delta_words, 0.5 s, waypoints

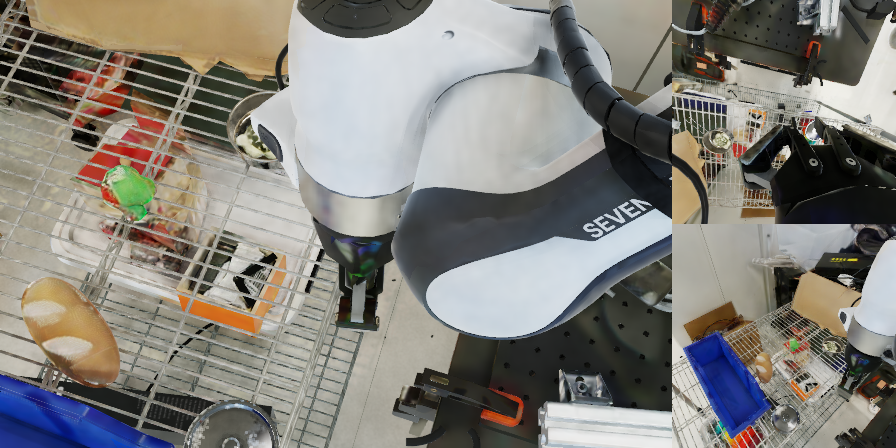R 23 653 243, 3 99 -10, -9 -10 -99, 37. Camera 842, 0 90 43, 100 0 0

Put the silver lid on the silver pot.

R left 120 down 126 near 83 tipaway 6 ccw 4 tipleft 2 open 1
